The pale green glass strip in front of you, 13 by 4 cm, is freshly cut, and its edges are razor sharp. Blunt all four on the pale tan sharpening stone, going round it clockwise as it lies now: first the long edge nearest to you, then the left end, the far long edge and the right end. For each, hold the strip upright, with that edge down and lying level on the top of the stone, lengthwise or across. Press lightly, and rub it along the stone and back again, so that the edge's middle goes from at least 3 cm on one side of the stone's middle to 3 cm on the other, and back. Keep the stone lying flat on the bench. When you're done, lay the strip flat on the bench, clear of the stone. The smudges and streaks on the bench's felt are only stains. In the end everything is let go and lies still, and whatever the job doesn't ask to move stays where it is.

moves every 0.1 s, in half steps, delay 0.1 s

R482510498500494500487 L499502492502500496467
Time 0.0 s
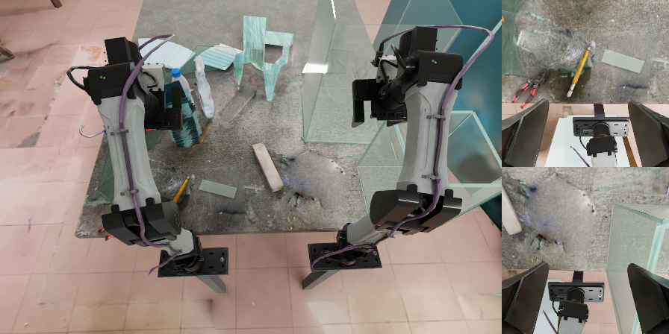C560 R574643365497589545600501505087 L437639358498588547600501502087

R464520494498488500487 L499502486507498493467
R442532492498480498492 L500504476511498487480
R429530489504476496500 L499498468518498484500
R425526489508474497500 L503490466524498482500
R448512493510484497500 L508488479521502486500
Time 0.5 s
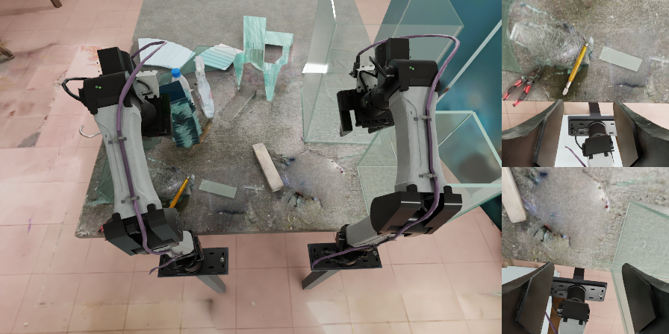C560 R564651363491592539598502518075 L436642354501587549600496506054

R448512499510486497500 L510492481520506484500
R442520500508484499500 L508496483520506482500
R428530493506478499500 L507500475522504480500
R444520495506484499500 L510494481519506486500
R446518497508486499500 L515488487519508488500
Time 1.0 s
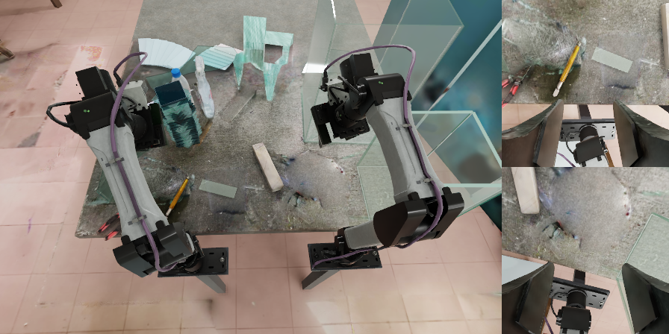C560 R551658360486592536594501535075 L434643348507583556598485510054

R440518498508484499500 L515488493517510490500
R428528495506480501500 L511494491515508489500
R444520496506486501500 L511494491513506493500
R444522498506486501500 L513492495513506495500
R440526500506484501500 L512490499510508497500
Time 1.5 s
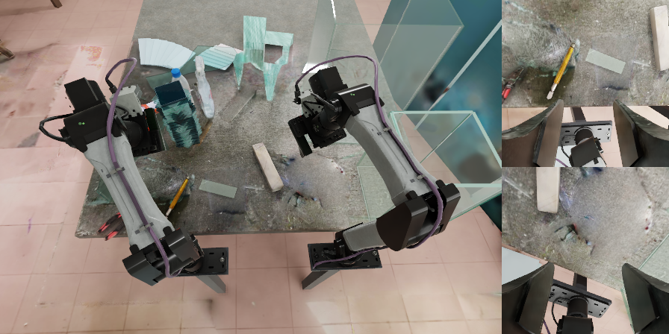C560 R538664358482592534588500548075 L435643346511579560598480508054

R426536497504478500500 L510492501508506497500
R442530500502484500500 L508494501508506499500
R440534502502484498500 L508494501508504499500
R436536502502484498500 L508494501506504499500
R422544496500478498500 L508494499506504499500
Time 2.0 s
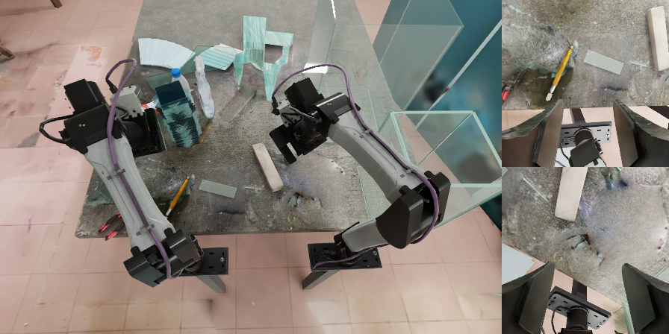C560 R526670357477592531579499561075 L435642346512578561598479507054

R438536500500484498500 L508492499506504499500
R440536500500484500500 L508492499506504499500
R436536500502482500500 L508492499506504499500
R424544495500476498500 L508492499506504499500
R436538496500480498500 L508492499506504499500
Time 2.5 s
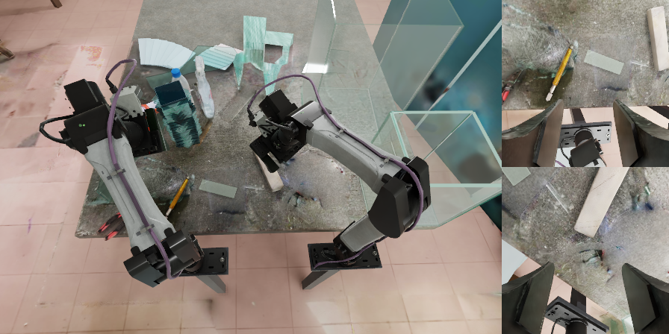C560 R513678355474593526569499572075 L435642346512578561598479507054

R436538496500480498500 L508492499506504499500
R432536497502478500500 L504494498506504499500
R420540494500472500500
R434532498502476500500
R430526501502474502500
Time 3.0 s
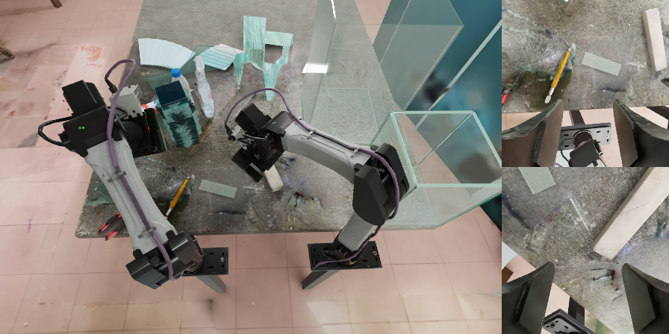C560 R502687353474594521560499580075 L436641346513576563598479505054

R421520502504472504500
R406524499504468504500
R420520496501472506500
R422522494499472506500
R422520496499472506500
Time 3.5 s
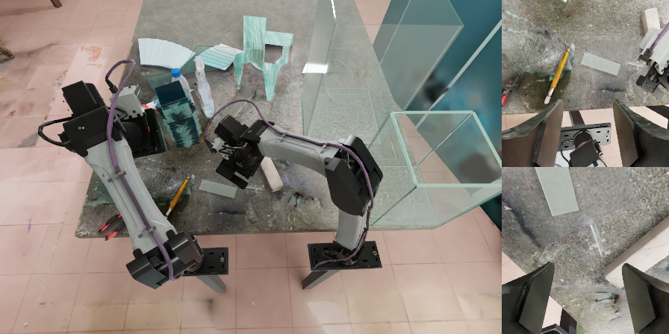C560 R489696351474595515546498589075 L436641346514576564597478504054

R414522496499470506500
R423522490500472504500
R438522492498476504500
R450520495500480504500
R458518496500484504500
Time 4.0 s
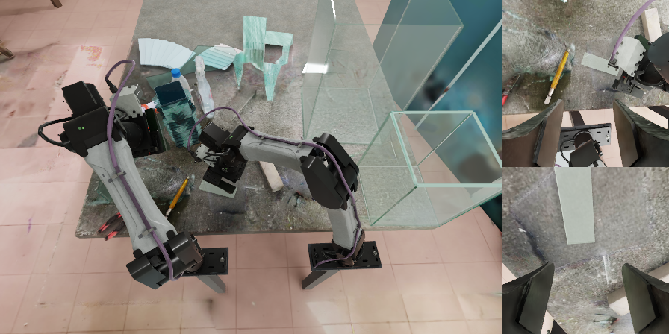C560 R478702351472596511533499594075 L436641346514576564597478504054

R462514494500486504500
R462510494499486506500
R466506497499488506500
R472508497499490506500
R476510498500492504500
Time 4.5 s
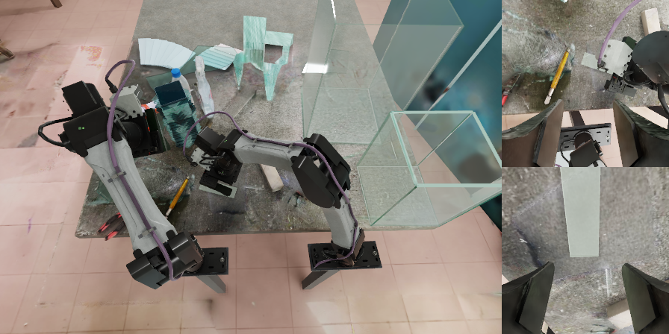C560 R475706351472596509529499596075 L436641346514576564597478504054

R478514496498492504500
R480514494498494504500
R483510492498494502500
R485506492498494502500
R489506491498494502500
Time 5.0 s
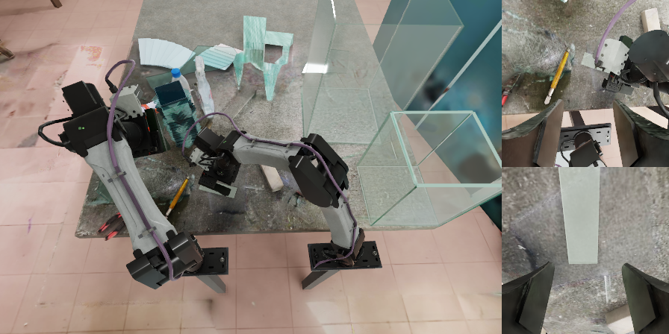C560 R474707351471595510528499596075 L436641346514576564597478504054

R489506491498494502500
R489506491498494502500
R491508491496494500500
R491508489496494500500
R491508489496494500500
R491506489496494500500
R491506489496494500500
R491506489496494500500
R491506489496494500500
R491506489496494500500
R493504491498494500500
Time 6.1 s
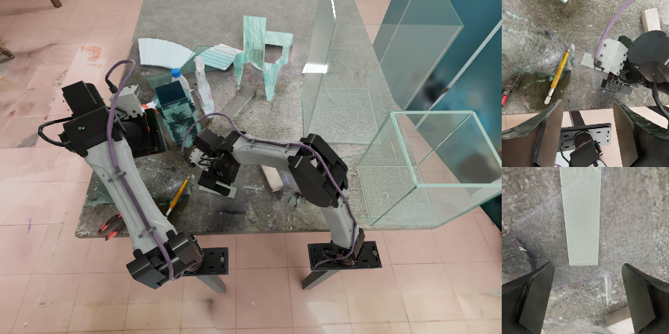C560 R473708351470595509527499596075 L436641346514576564597478504054

R494500495
R496496500
R496494502
R496494502
R496494502
R496494502
R496494502
R496496502
R498496502
R498496502
R498496500
R496502502
R496508502
R494512501
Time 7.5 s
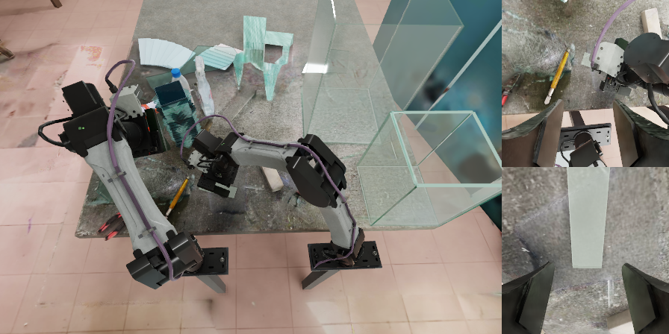C560 R472709350470595508525500597075 L436641346514576564597478504054

R492516501
R492518501
R492518501
R494520501
R498522500
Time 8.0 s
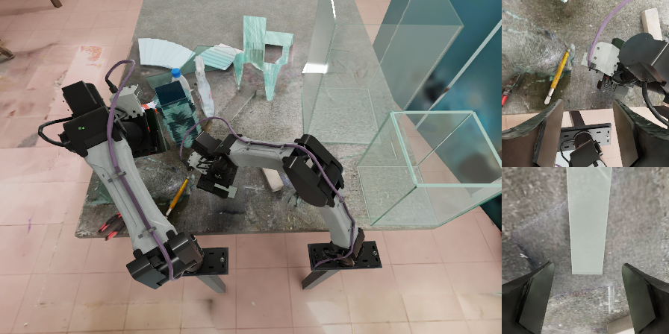C560 R471711350470595508525500597075 L436641346514576564597478504054

R500524500
R502526498
R506530497
R509532495
R509534493
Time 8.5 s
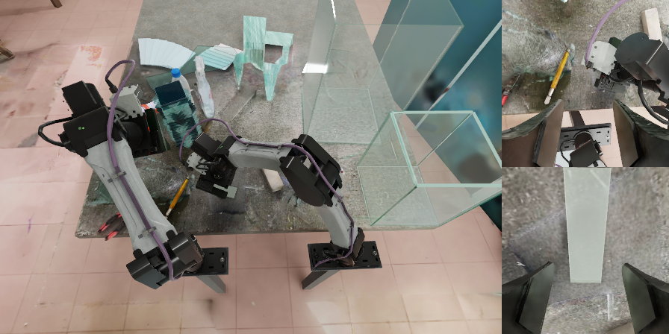C560 R470713351469595509525499597075 L436641346514576564597478504054

R507532495
R507530495
R509530495
R509532495
R509532495
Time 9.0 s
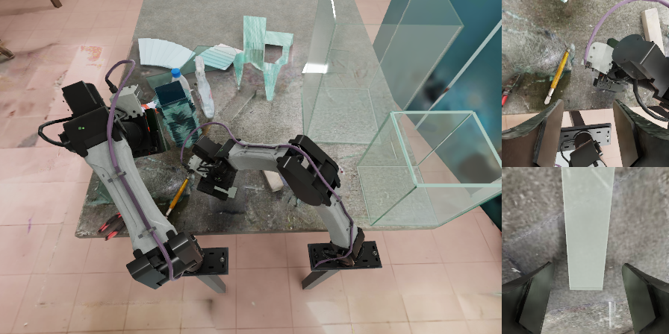C560 R470716351469595509525499597075 L436641346514576564597478504054

R507526495498500500460
R500500500500500500460
R500500500500500500465
R504502498500500498484
R504502498500500498485
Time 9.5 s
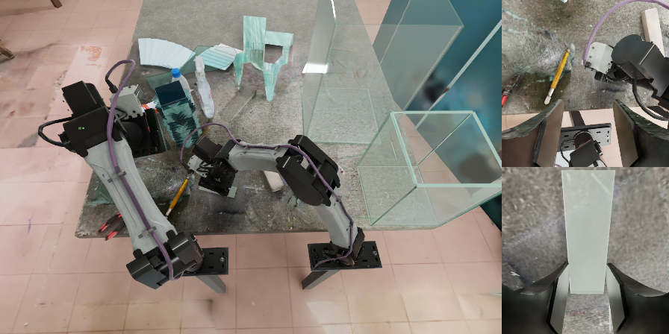C560 R469717351468594509525499597040 L436641346514576564597478504054

R504480498500500498485
R504456500
R508432499502498500490
R514414497506496501490
R539416494516486504490 L510508499500504496500
R555414491527478507490 L520514498499510494500
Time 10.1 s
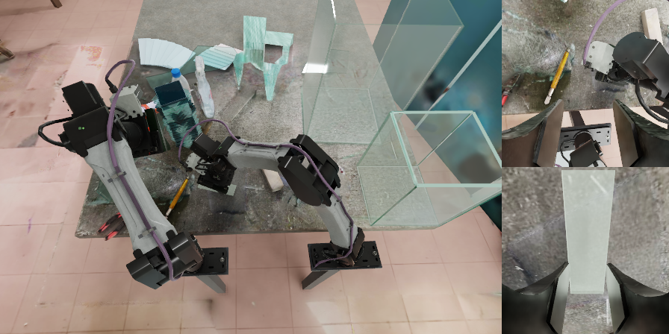C560 R469714351468594509524499597040 L436641346514576564597478504054

R569420493537472510490 L543530496502520484500
R568432501543468512490 L561538496502532476500
R559440510549466515490 L575544495505540472500
R555442513551466517490 L581540498507544471500
R553438517553466517490 L585540496509546469500
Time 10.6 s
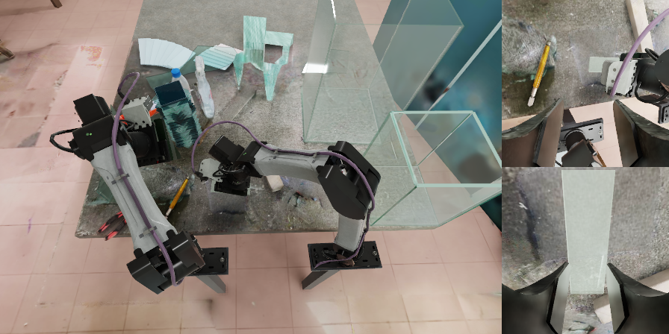C560 R484703346463592516504485599040 L443650344530575559594466495054

R550434519554468519490 L587538497511548467500
R552434521554468519490 L587536497513546467500
R554436521552468519490 L587536497513548467500
R554438521552468519490 L587534497513546465500
R556438524552468519490 L585534494513546465500
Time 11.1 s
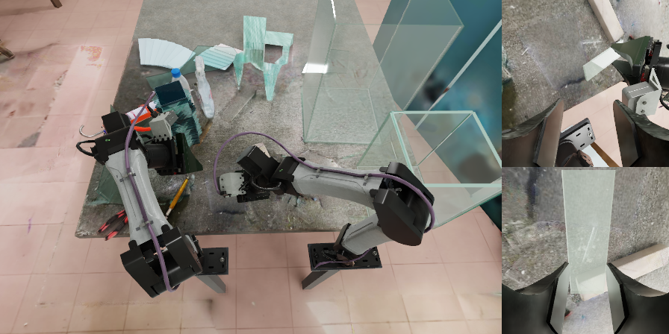C560 R496696344451583527483461590040 L457661342558566549582449472054

R556440520552468519490 L585534494512544463500
R553440513550466519490 L585536494510544463500
R539448512543472516490 L581536496508542463500
R523458510533478515490 L573532497508538465500
R509468509525484513490 L559522498507532469500
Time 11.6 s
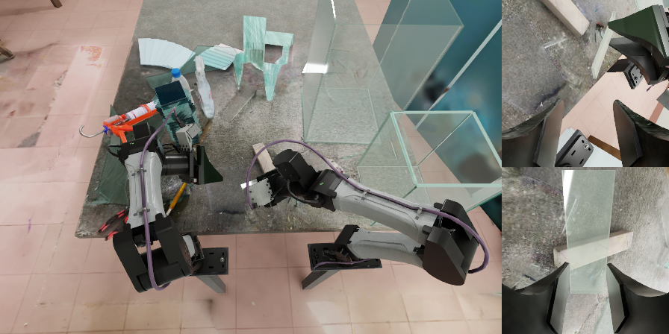C560 R508689345439571536471439573040 L471670340579551533561437452054

R503478508517490510490 L550514499507526475500
R499478510513494509490 L546510499504520478500
R499478512511498511490 L543508496502516480500
R501478512511500511490 L539508496498514482500
R501480512509502511490 L532506497496510483500
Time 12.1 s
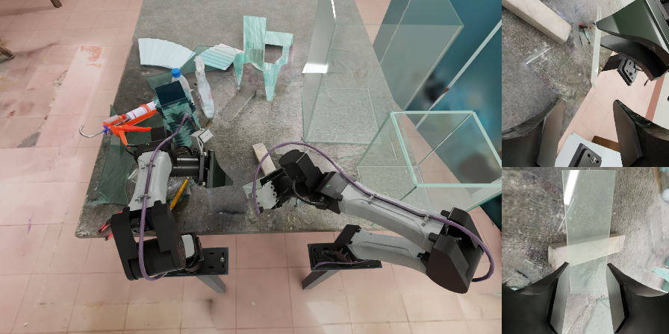C560 R509688345437569534466435568040 L478675341588542524547435440054

R501480512509502511490 L531504495491510485500
R501480512509504511490 L529504495491508485500
R501480512509504511490 L531504495489506487500
R501480512509504511490 L529504493489504487500
R501480512509504511490 L525500492489504489500
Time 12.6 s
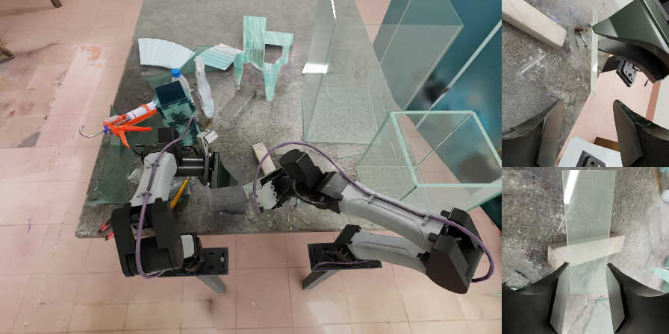C560 R509688345436569534466435568040 L482677341590539522543435438054

R501480512509504511490 L519494494491502489500
R501480512509504511490 L515492491493504491500
R499482510509504511490 L515492489493504491500
R497486508505502507490 L515492487493504491500
R497492506 L515492487493504491500
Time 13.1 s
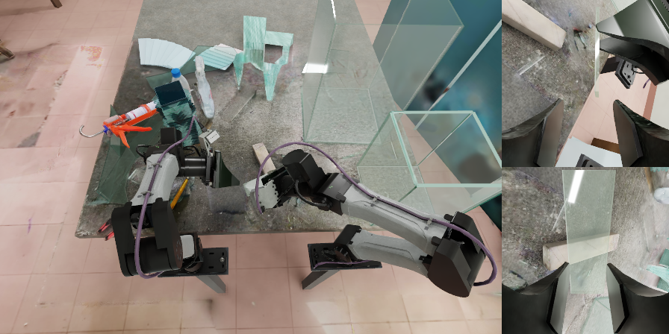C560 R509686346434566537469432566040 L482677342590538522543433439054

R500496504 L516494485493504491500
R500496504 L516494485493506491500
R500496504 L514492485493506491500
R500496504 L514492485493506491500
R500496504 L514490485493506491500
R498496504 L513490487493506491500
R498496502 L513490487493506491500
R498496502 L513492487493506491500
L513492487493506491500
L513490487493506491500
L513492487493506491500
L513492487493506491500
L513492487493506491500
L513492487493506491500
L513492487493506491500
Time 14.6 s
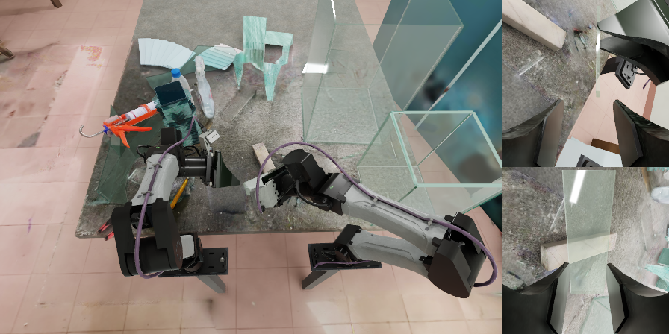C560 R509686346434565538470431566040 L483678342590538522543433439054

L511492489493504493500
L509496491494504495500
L505496494
L503498494
L502498496
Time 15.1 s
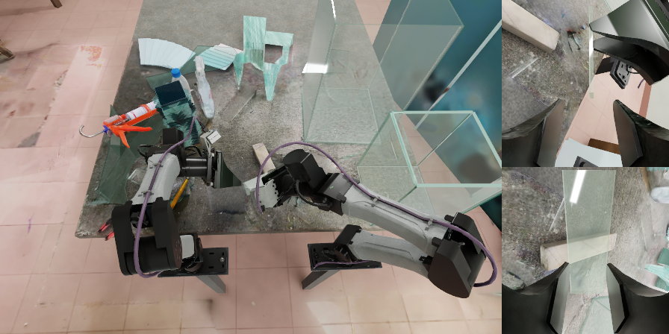C560 R509686346434565538470431566040 L484677341591535520540431439054

L502498496
L502498496
L509504495494500497500
L515508491490498495500
L529514493490498495500
L538518498492496495500
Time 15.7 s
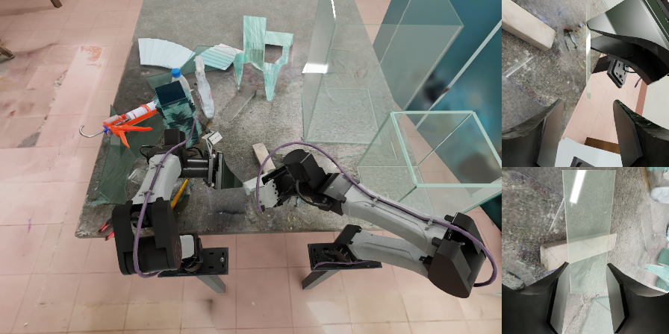C560 R509686346434565538470431566040 L485677340592535518538430440054

L547514511
L544508522504494500500
L531506531506492503500
L525506535508490503500
L519508532508488505500
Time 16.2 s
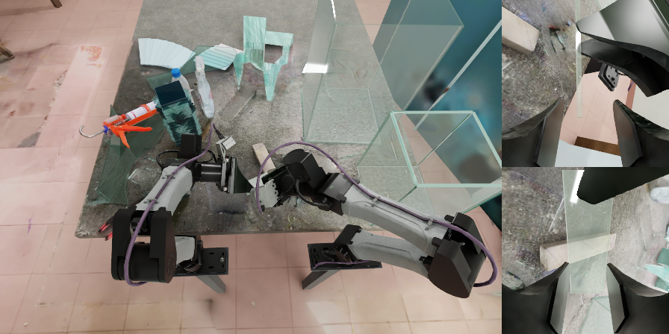C560 R509685347434565538470431566040 L495681338594532513534425444054

L519508528506490505500
L515506528508490505500
L509504527508490505500
L510508523506490505500
L510510523506490505500
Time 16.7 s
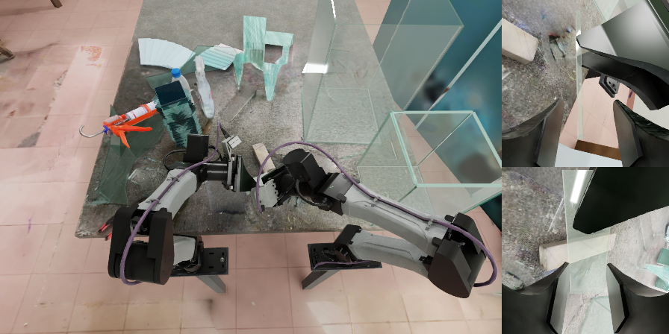C560 R509685347434565538470431566040 L498682339594532513534425443054

L508512521506490505500
L504510520505490507500
L500508520505490507500
L496506520506490505486
L492504517506492505486
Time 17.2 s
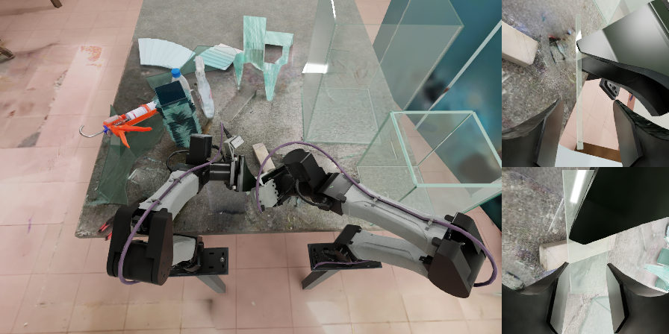C560 R509685347434565538470431566040 L500682339594532514534425444052

L492504517506492505460
L492504517506492505460
L494504516506492505473
R502504498 L499496508
R502504498 L499496508
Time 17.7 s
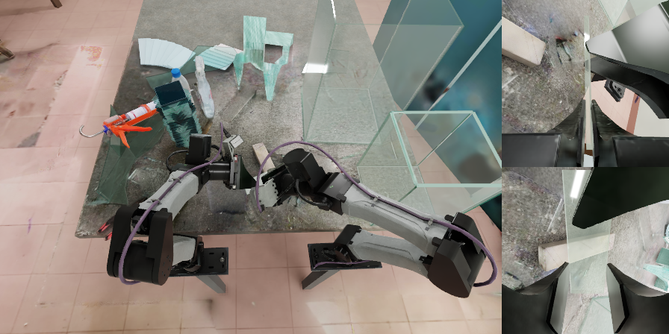C560 R509685347434565538470431566040 L499683341592534517537427443005

R502504498 L499496508
R502504498 L499496508
R502504498 L499496508
R502504498 L499496508
R502504498 L499496508
R502504498 L499496508
R500504498 L499498506
R500504498 L499498506
R500504498 L499496506
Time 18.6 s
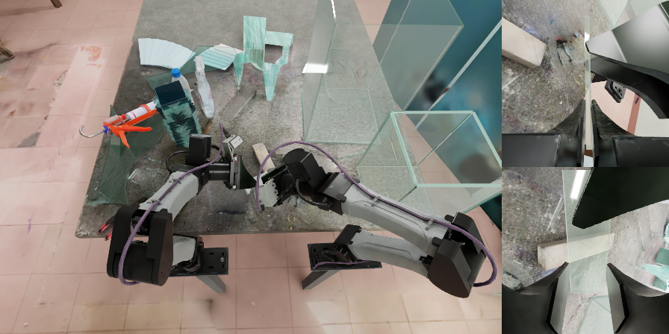C560 R509685347434565538470431565040 L499683341593534517537427443005

R500504498 L497496506
R500504498 L499496506
R500504498 L500496504
R500504498 L500496504
R500504498 L500498504
R500504498 L500496504
R500504498 L500496504
R500504498 L500498504
R500504498 L499498506
R500504498 L500498504
R500504498 L499498506
R500504498 L500498504
R500504498 L500496504
R500504498 L500496504
R500504498 L497496506
R500504498 L497496506
L500496504
R500502498500500500514 L500496502
R502502498500500500512 L500496502
R502502498500500500509 L500496504
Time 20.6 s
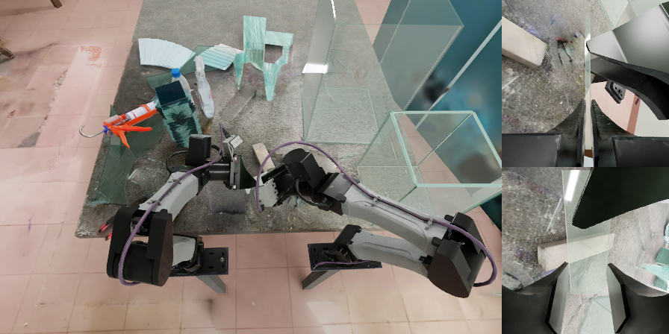C560 R509685347434564538471431566046 L499683341592534518538426444005

L500496504
L500498504
L500498504506502501496
R504498500502498496514 L500498504506502501496
R504498500502498496514 L500498504506502503496
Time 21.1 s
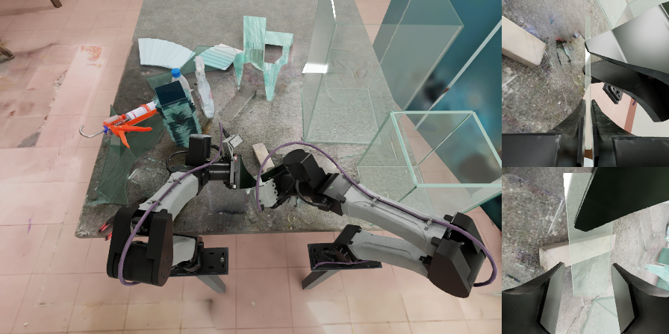C560 R508685347433564538472431567053 L499683341592534518538425445005

R504498500502498496509 L500498502506502503496
L500498502506502503496
L498498504506502503496
L498498504506502503496
R517486492502498498517 L498498504506502503496
R532472483502498498517 L498498504506502503496
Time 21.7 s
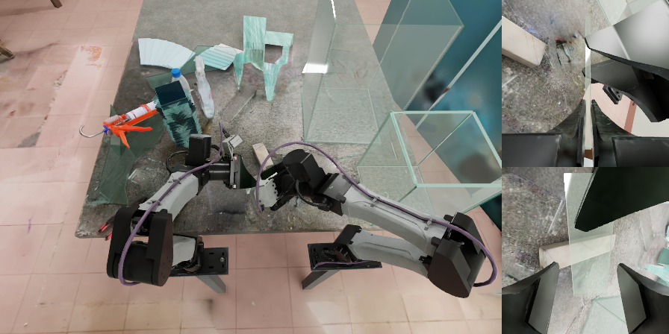C560 R508685347433564538471431566067 L499683341592534518538425445005

R545462476498500498511 L501500508512502505496
R551460475 L503502512518502506496
R548480485480502496500 L508506525533504513496
R547500493468502495500 L515506534547504517496
R547518497454504495500 L518504540554506521496
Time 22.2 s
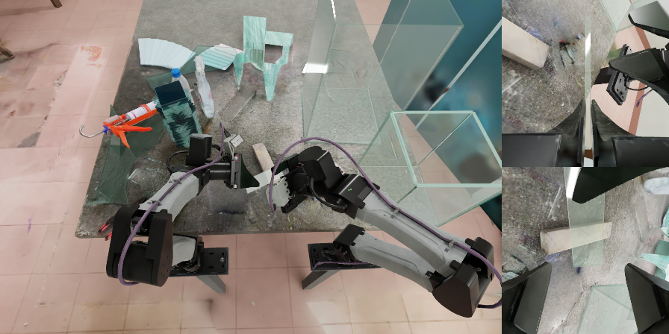C560 R517679345433563539475431568081 L500684342592535519540429442005

R543524494448502499500 L515502548560504522496
R541530490442500500473 L513500552564502524496
R540528486441498502473 L512496557566502525496
R538524484441496504483 L514496558568502525496
R536520481441496506500 L512498559568502525496
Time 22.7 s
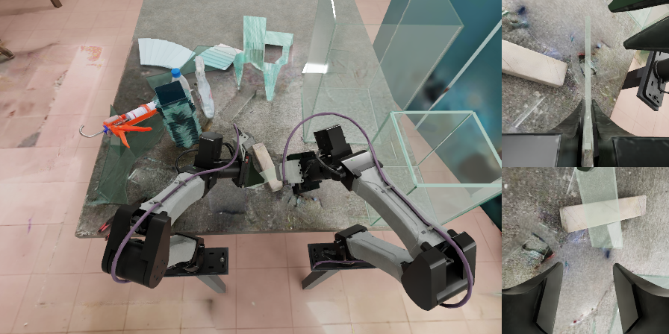C560 R528684350438575524482456588055 L504685347588540526544453424005

R536518479441498506500 L512502563568502525496
R536520477439498506500 L512508563568502525496
R527514473447498507500 L508520557558500522496
R519508468455498506500 L505532549550500521496
R506500464469496507500 L500538538537498516496
